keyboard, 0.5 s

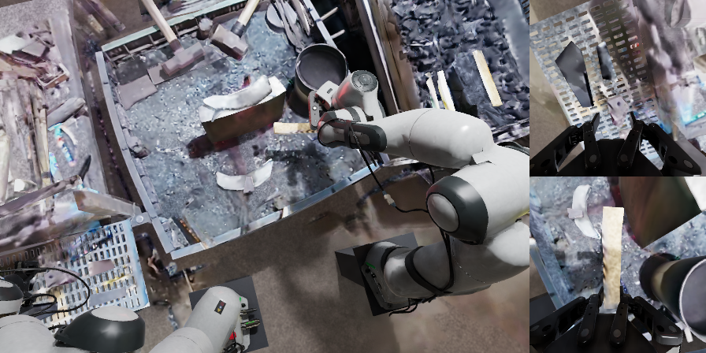R 209 1105 392, -15 99 -1, -3 0 100, 34. L -672 987 -138, -2 100 0, 0 0 100, 66. Camera 1304, 0 98 18, 100 0 0

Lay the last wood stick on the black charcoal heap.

R> d93 r55 w8 e15 x34 L> d133 r13 w22 e16 l2 x1
